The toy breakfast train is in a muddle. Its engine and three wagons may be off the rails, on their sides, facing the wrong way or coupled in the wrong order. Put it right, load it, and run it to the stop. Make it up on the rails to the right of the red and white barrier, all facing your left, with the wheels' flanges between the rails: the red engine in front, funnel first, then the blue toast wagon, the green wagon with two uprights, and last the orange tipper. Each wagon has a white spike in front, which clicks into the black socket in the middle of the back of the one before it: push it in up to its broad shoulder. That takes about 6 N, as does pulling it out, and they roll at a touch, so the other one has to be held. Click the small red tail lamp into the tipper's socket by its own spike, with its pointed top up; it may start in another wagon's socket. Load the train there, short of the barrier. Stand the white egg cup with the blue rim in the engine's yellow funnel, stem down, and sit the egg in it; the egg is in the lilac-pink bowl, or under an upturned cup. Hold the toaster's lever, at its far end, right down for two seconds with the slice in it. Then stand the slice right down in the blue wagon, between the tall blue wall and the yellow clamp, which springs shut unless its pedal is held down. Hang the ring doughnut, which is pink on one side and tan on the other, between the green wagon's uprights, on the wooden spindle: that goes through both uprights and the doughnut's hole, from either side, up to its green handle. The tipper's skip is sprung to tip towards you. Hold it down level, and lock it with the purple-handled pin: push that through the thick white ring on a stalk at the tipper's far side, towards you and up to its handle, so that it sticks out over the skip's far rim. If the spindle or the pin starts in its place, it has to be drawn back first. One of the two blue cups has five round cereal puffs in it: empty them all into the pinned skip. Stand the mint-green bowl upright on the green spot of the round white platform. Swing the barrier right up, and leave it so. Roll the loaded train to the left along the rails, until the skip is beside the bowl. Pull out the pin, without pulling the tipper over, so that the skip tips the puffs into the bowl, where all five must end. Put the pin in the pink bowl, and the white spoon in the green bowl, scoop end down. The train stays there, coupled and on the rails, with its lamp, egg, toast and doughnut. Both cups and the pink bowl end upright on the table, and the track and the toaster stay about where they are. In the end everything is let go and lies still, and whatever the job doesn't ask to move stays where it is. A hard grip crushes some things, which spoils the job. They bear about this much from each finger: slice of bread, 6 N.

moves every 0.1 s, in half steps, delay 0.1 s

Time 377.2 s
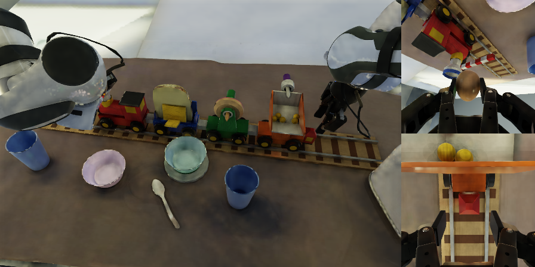C551 R580650380480598503517500598056e596541267 L428622384467573560421513440039e393538247

L482478612538500545490
L479476610536498545490
L479472608536496543490
L483470584529496532490
L486482571526496526490
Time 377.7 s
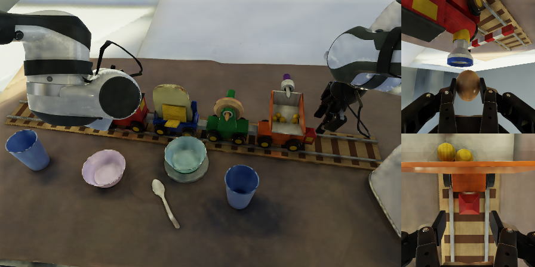C551 R580650380480598503517500598056e596541267 L426624399452550572417502444039e403537261

L485488561526498522490
L484486550524498518490
L487492539519498512490
L489490531517496509490
L490488527517498507490
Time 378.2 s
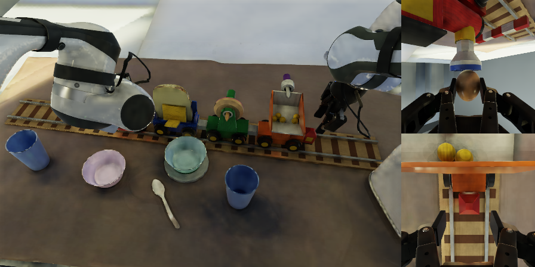C551 R580650380480598503517500598056e596541267 L425628406448541575417497444039e408538270

L490484525516498505490
L490480523514498505490
L490480523514498505490
L490484521514498505490
L490490521514498503490
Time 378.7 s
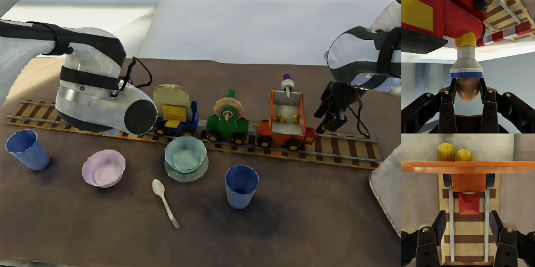C551 R580650380480598503517500598056e596541267 L425631406447540575418497443039e409538273

L490490521514498503490
L490490519512498503490
L490490519512498505490
L490490519510498505490
L490490519510498503490
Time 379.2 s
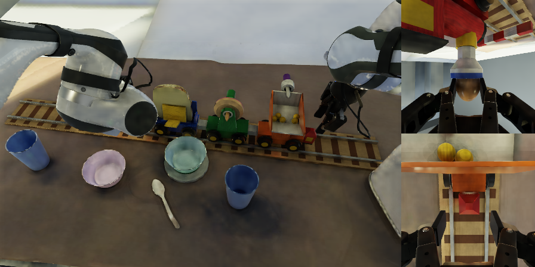C551 R580650380480598503517500598056e596541267 L425631406447539575418498443039e409538273

L490490519510498503490
L490490519510498503490
L490490519510498503490
L490490519510498503490
L490490519510498503490
L491490517510498503490
L495490512508500501490
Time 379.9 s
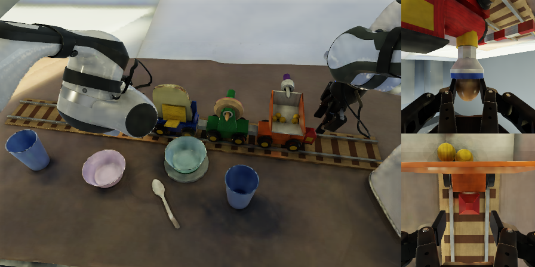C551 R580650380480598503517500598056e596541267 L424631407446537576418498443039e409539274

L499490508
L498490504
L500490502
L500490502
L500490502502500502519
